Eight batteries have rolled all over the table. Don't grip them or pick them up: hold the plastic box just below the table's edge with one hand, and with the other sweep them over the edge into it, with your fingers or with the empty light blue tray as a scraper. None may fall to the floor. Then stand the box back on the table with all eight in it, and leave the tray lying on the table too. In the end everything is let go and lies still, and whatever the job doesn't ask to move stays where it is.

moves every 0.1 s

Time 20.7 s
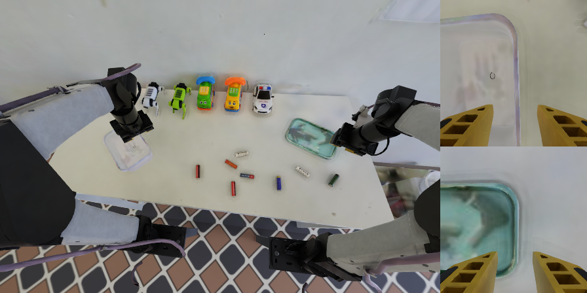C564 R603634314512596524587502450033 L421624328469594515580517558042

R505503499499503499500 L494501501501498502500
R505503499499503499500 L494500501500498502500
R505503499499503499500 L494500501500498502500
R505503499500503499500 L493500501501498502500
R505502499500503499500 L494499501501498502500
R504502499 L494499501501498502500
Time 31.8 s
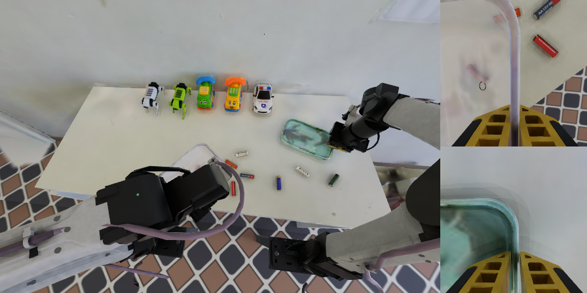C564 R596634317510598519590499456007 L488619275518592535560518422002

R424468538510474497494 L516512429498536504498
R420478533507473499494 L512511429499534503499
R420481531507473500494 L510511429499533503499
R421481531507472500494 L509510431500532503498
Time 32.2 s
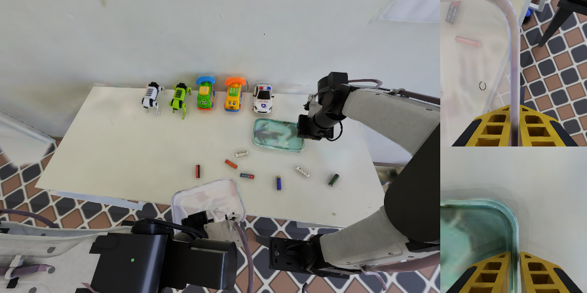C564 R571632326505597524599499484007 L495619249531592522519517403002

R419483533507471500494 L508515435501530504498
R417487532505471501494 L511516439502528502498
R416492529503470501494 L509527459502519501498
R416492529503470502494 L505539478502511501498
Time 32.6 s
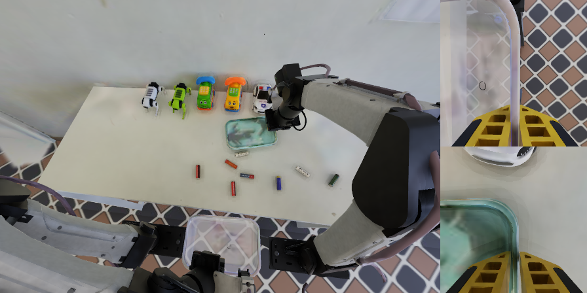C564 R546631336498597525599498515007 L500624230538592511490516402002

R423497527504473502494 L498550496503505503498
R429503524504475503494 L491556504504503506499
R451512516503482503494 L491555506504503506498
R469516511503488504494 L491554507504503505499
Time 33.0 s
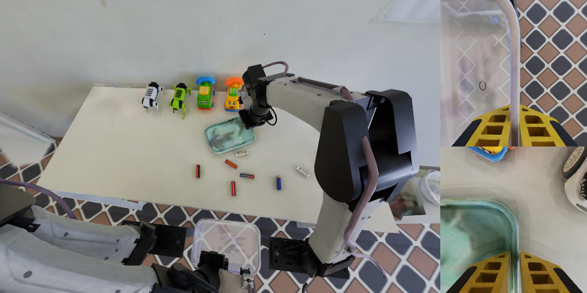C564 R527637342493596526593497536007 L502639228539592510488516402002

R483509507502493504494 L490548508504503506498
R488504503501495503494 L489542509504502506499
R491504500500496503494 L490530508503502505498
R491504500501496503494 L490522507502502505498
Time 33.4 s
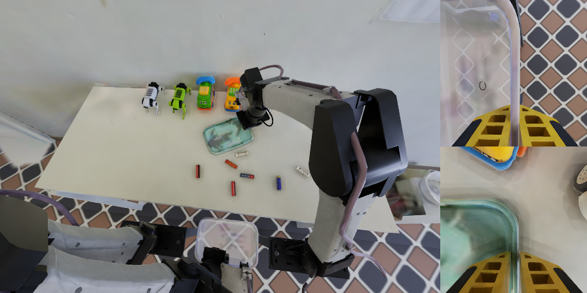C564 R526639344492596527593497537007 L502649230538592511488517402002

R491505499500496503494 L491517507502502505499
R492506497499497503494 L492516505502502504498
R493505497499497502494 L491514504502503505499
R494504497499497502494 L489512503502503505498
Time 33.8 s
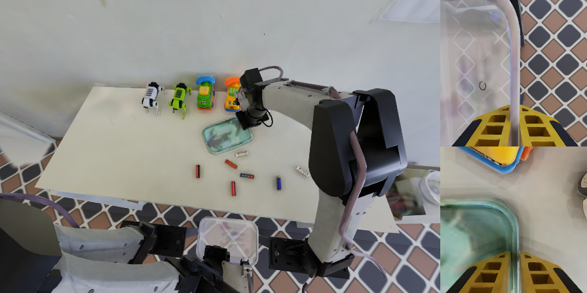C564 R525640345490596528593498538007 L502651231537592512488517402002

R494504497499497501494 L490511503501502504498
R494504497499497501494 L490510502501502504499
R494504497499497501494 L489510503501502504499
R495504497499497501494 L489510503501502504499
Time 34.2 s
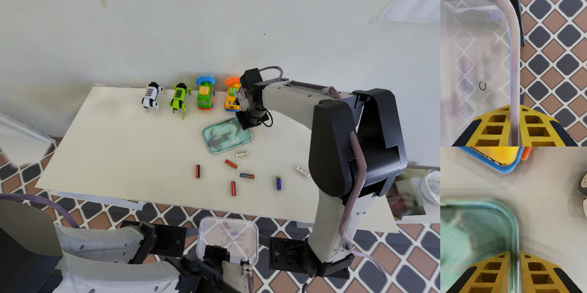C564 R525640345490596528593498538007 L502651231537592512488518402002

R494503497499497501494 L489510503501502504498
R496503497 L490510502501502504499
R496503497 L490510502501502504498
R496503497 L490510502501502504498
R496503497 L490510502501502504498
R496503497 L490510502501502504498
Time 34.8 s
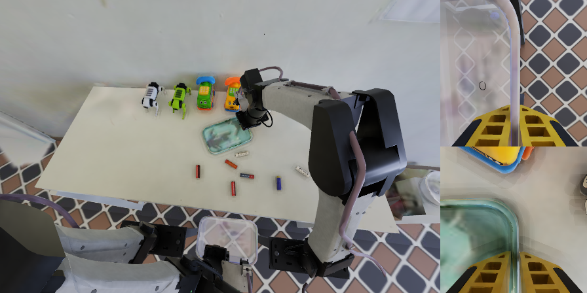C564 R525640345490596528592499538007 L502652231537592512488518402002

R496503497 L491508502501502504498
R496502498 L495504501
R497502498 L498502500
R497501499
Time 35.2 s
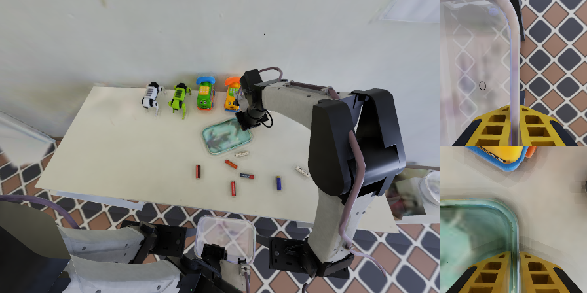C564 R525641344489596527592499539007 L500653231534593512486518403002

R498500499 L498501500
R498500499
R498500499
R498500499
R498500499
R498500499
R498500499
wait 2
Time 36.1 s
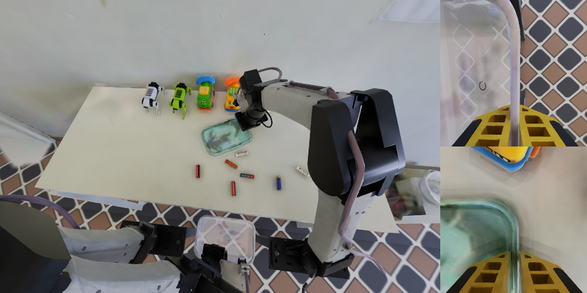C564 R524641344489596527592499540007 L500654231534593512486518403002

hold
L500501503
L500500506501500500498
L501500508
L502499508502500499498
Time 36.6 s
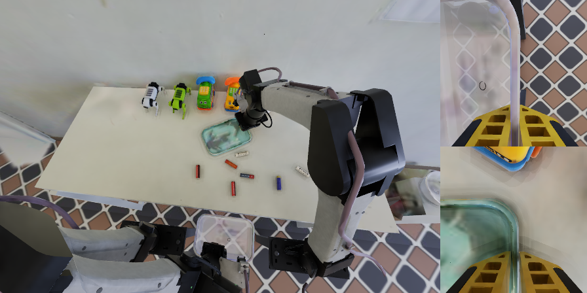C564 R524641344489596527592499540007 L499654233533593513486519403002

L503499508
L504498509502500498498
L504497509
L506497509
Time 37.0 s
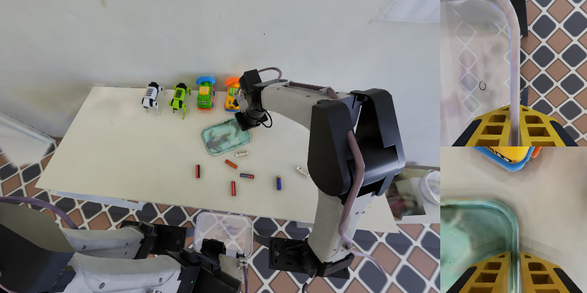C564 R524641344489596527592499540007 L499655235532594514485520403002

L507496509
L507495508500500497498
L500500500500500500498
L500500500500500500499
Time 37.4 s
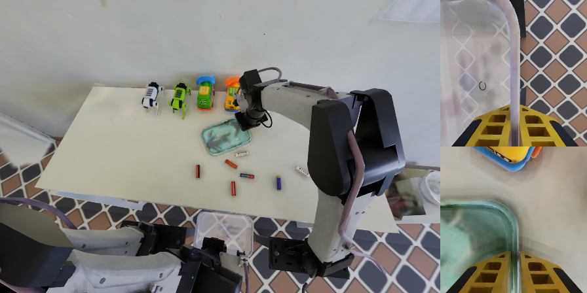C564 R524641344489596527592499540007 L499655235532594512486517403002

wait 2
R501498498
R502495495
R504494490
R506493484
R510493477
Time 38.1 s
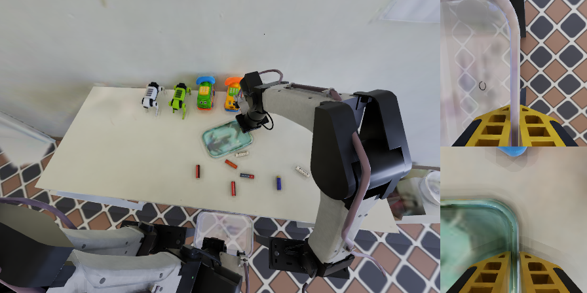C564 R525641341489596526592499540007 L499655235532594512486517403002

R512494474501502501494
R520495469501510501494
R527496465501518500494
R530496460501525500494
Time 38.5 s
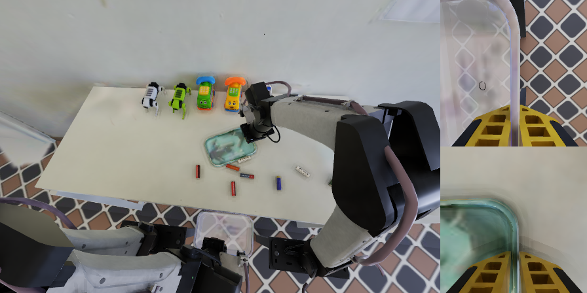C564 R529641329490596527594501533007 L499655235532594512486517403002

R531497459501528499494
R530497458501530499494
R529497458501531499494
R525497456502532498494
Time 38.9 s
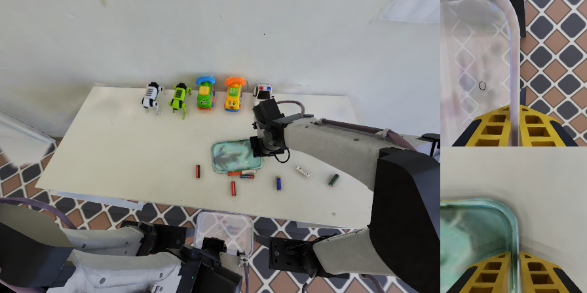C564 R537641314497596527600501507007 L499655235532594512486517403002

R522497456502532498494
R515497456502530498494
R512497457503528498494
R505496461503520498494
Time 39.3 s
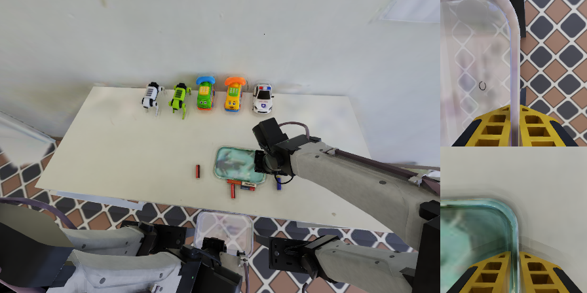C564 R539641300505596527599500483007 L499655235532594512486517403002

R500496463503514499494
R496496467503509499494
R495496467503506499494
R494496470503505500494
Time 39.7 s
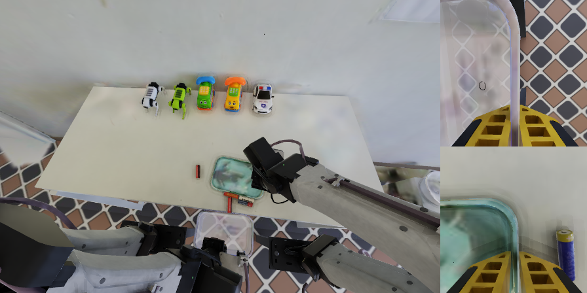C564 R536641285508596526597498476006 L499655235532594512486517403002

R495496473504505500494
R495497476504505500494
R495497478504505500494
R496497479504505500494
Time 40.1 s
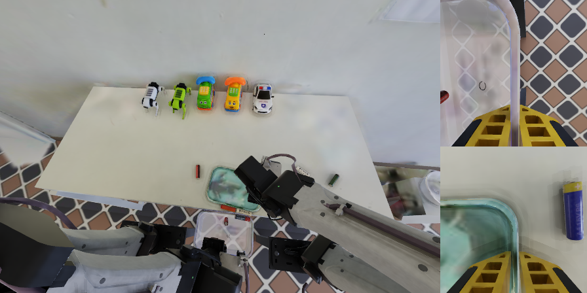C564 R533641275509596527597498476006 L499655235532594512486517403002

R497497480503505501494
R496497486503502501494
R496497491503500501494
R492495498503492501494
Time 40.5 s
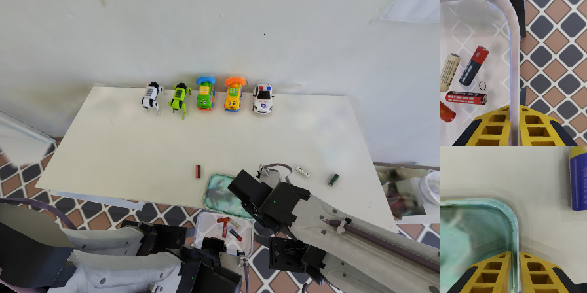C564 R531641270509596527597497477006 L499655235532594512485517403002

R489494502503485501495
R491496497503487501495
R492498491502490501495
R494498491502495502495
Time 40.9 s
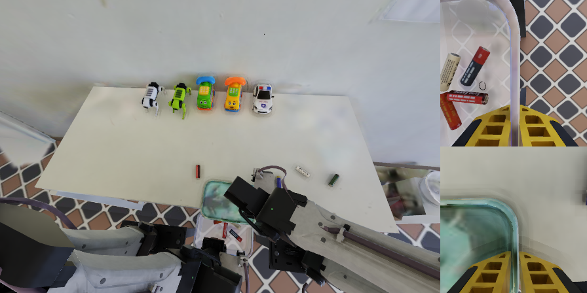C564 R529641268507596528599496488006 L499655235532594512485517403002

R497497492502498502495
R499497496
R500497498
R500497500
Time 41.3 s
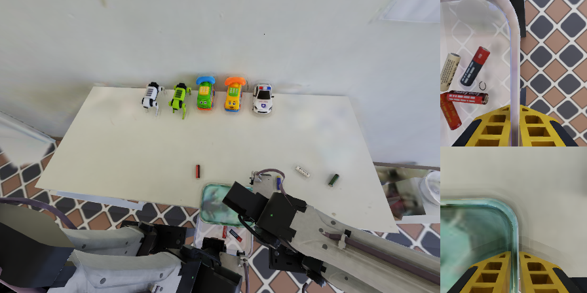C564 R528641266506596528599497491006 L499655235532594512485517403002

R501497500
R501497501
R500497501
R500497501
R501497501
R501497501
R501497501
R501498501
R500497501
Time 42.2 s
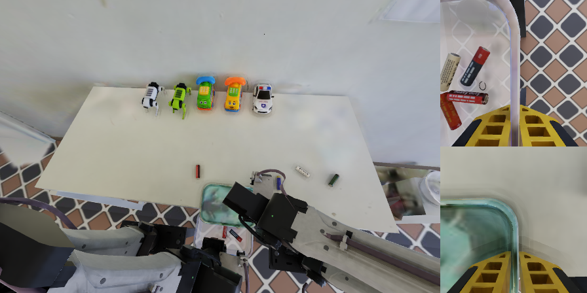C564 R528641266506596529599497490006 L499655235532594512486517403002

R500498501
R500498501
R500497501
R500497501
R500498501
R499498502
R499498502
R499497502
R499497502
R499498502
R499497502
R499497502
R499498502
R501488503
R503479504
R513463513503505503495
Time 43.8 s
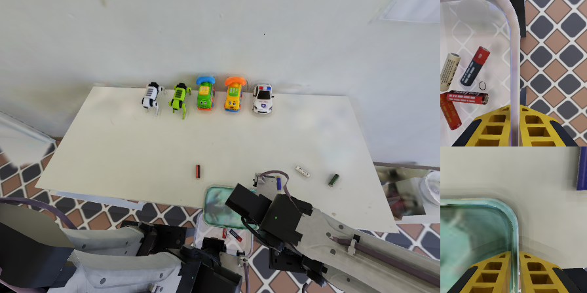C564 R532639264509596526599493489006 L499655235532594512486517403002

R519449524504510504495
R532456537507518506495
R543470543508524506495
R557484538505527503495
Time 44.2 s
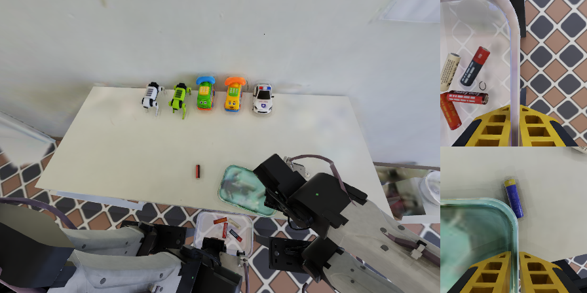C564 R546630272514596523593495462006 L499655235532594512486517403002

R562488534504527501495
R565488529505527501495
R568489525505527500495
R572489517505527500495
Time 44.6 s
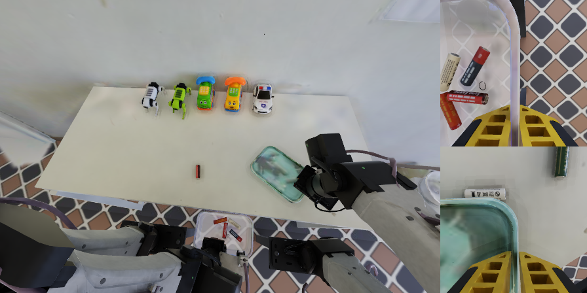C564 R567630276522596516571496430006 L499655235532594512486517403002

R575489512505527499495
R577489504505527498495
R578489500505527498495
R580490496504527497495
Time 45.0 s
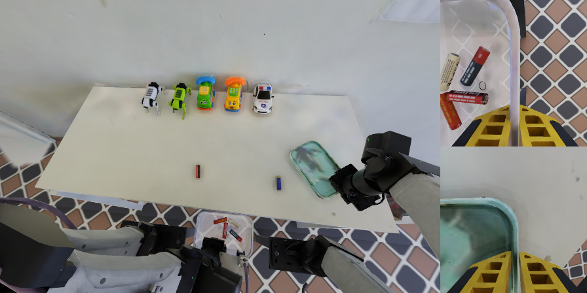C564 R590631273526596507540496408006 L499655235532594512486517403002

R582490495504527497495
R580494495504526496495
R577498494504525496495
R556508498504517496495
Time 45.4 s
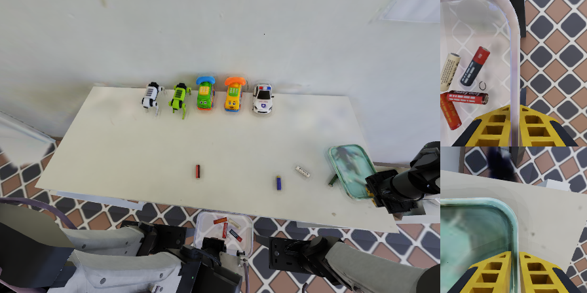C564 R612634270527596499510496401006 L499655235532594512486517403002

R537515501503510496495
R520511503503505497495
R512507501502503498495
R508504499501503498495
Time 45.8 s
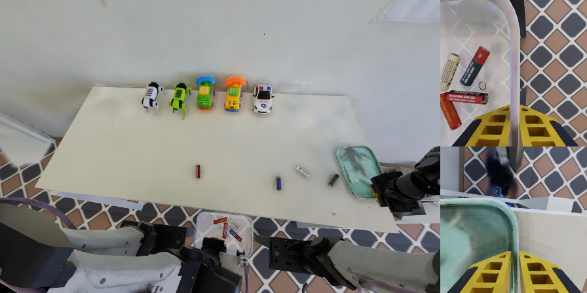C564 R618638271529596499506498400006 L499655235532594512486517403002

R506505498501502498495
R505505498
R505505498
R506502498
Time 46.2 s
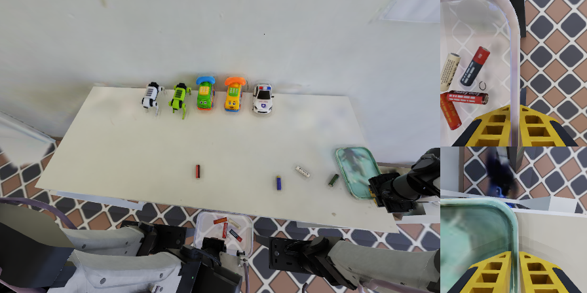C564 R618640271529596499506498400006 L499655235532594512486517403002

R506501498
R506499499
R506499499
R506499499
R506499498
R506499498
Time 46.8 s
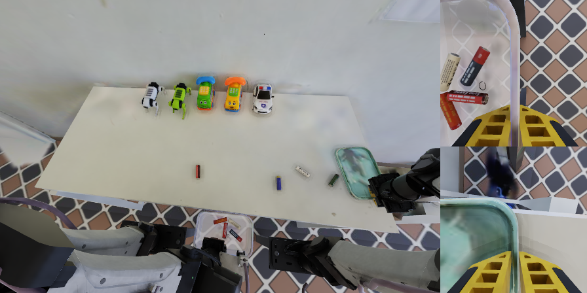C564 R618641271529596500505498400006 L499655235532594512486517403002

R505499498
R504499498
R504499499
R504499499
R504499498
R504499499
R504499499
R504499499
R504499499
R504499499
R504499498
R503499498
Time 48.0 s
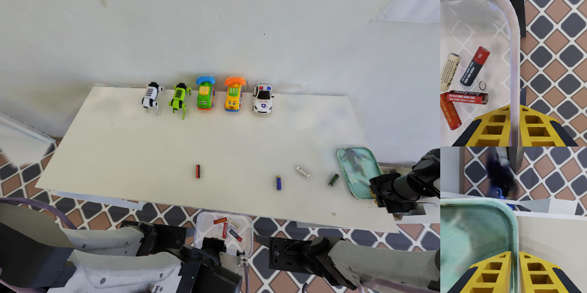C564 R618640271530596500504498400006 L499655235532594512486517403002

R502499499
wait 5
R499498500
R497496500
R491496500
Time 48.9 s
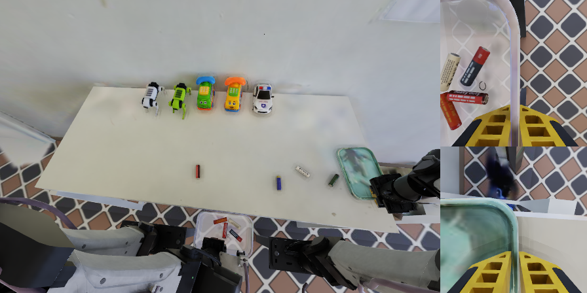C564 R618641270529596500503498400006 L499655235532594512486517403002

R485495499
R477495498
R471495500
R468495502500497499495
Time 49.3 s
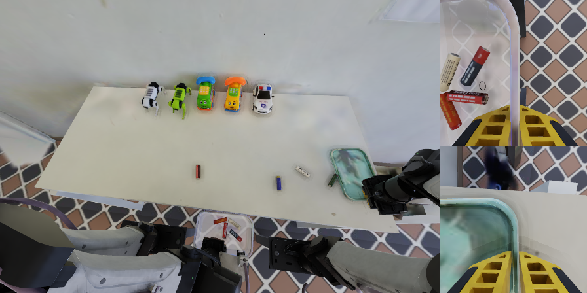C564 R611641270528596499504498400006 L499655235532594512486517403002

R467495504501495498495
R463496502501496498495
R459496499
R457496497
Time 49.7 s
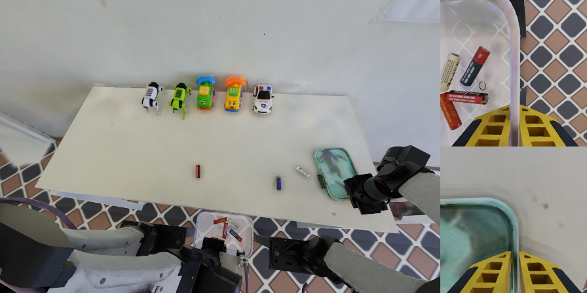C564 R598641270528596501510498401006 L499655235532594512486517403002

R457496497
R457497496501503498495
R458497496501504497495
R458497496502505497495
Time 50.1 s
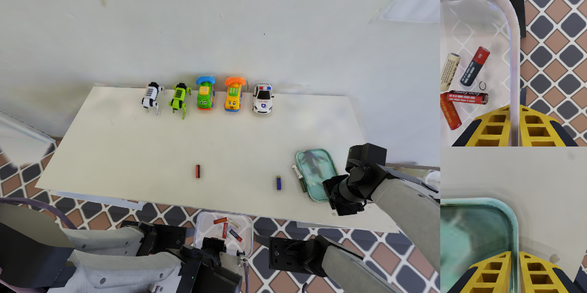C564 R583640269528596500513497401006 L499655235532594512486517403002

R458497496502505497495
R459497495502506497495
R459498495503506497495
R461498496503507497495
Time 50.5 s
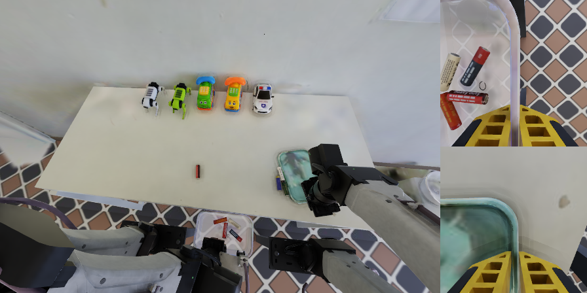C564 R567640268529596501515496401006 L499655235532594512486517403002

R462498495503508497495
R469496501503502498495
R474494508503495498495
R478492514503487499495
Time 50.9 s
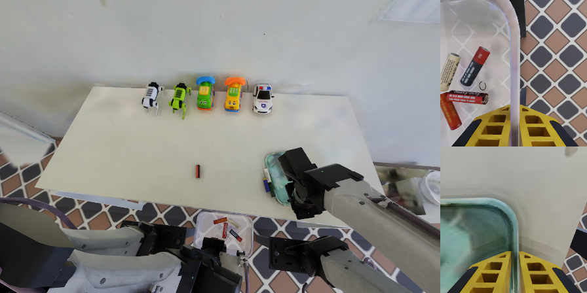C564 R557641267530595502517496402006 L499655235532594512486517403002

R478492518503481499495
R477492519503477500495
R476493519502474500495
R475492518502472499495
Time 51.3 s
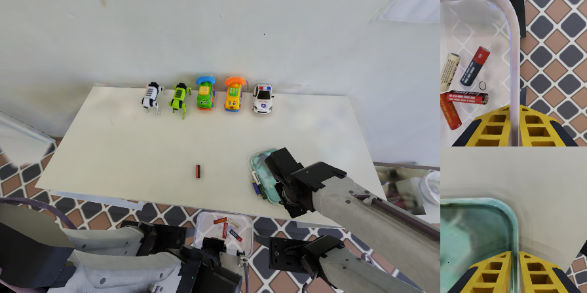C564 R552641270529595507534496406006 L499655235532594512486517403002

R474493517502471499495
R473493515502471499495
R472493513502471499495
R471493511502471500495
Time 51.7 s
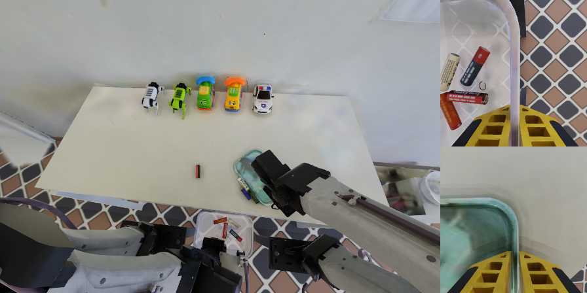C564 R546641272526595514558496419006 L499655235532594512486517403002

R471493509502471500495
R471493507502471500495
R470493505501471500495
R471494503501472500495
